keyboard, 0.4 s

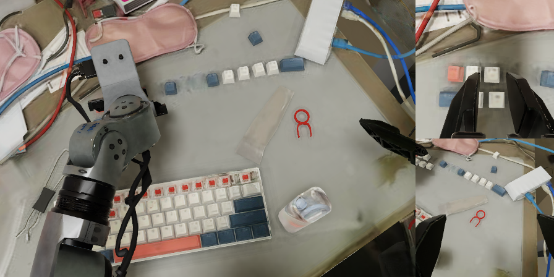R 212 527 202, -56 59 58, 74 5 67, 82. L -119 682 270, -18 80 57, 96 1 29, 24. Camera 715, 0 96 29, 100 0 0

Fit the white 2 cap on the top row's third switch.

L> f9 w3 e1 x7
